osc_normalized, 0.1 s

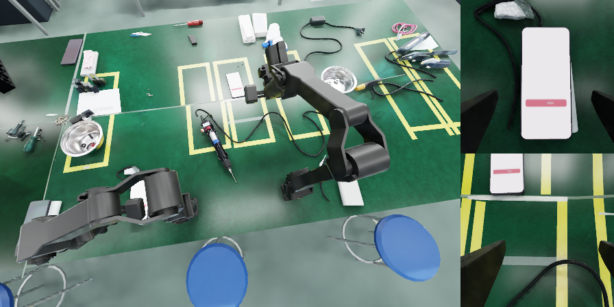R 375 -158 134, 50 1 -87, 2 -100 0, 86. L 41 390 102, 43 -1 -90, -3 -100 0, 85. Camera -39 39 659, 34 -4 -94, -15 -99 -1

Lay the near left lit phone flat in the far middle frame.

[0.000, 0.000, 0.000, 0.000, 0.000, 0.000, -1.00, 0.043, -0.016, -0.087, 0.000, 0.000, 0.000, -1.00]
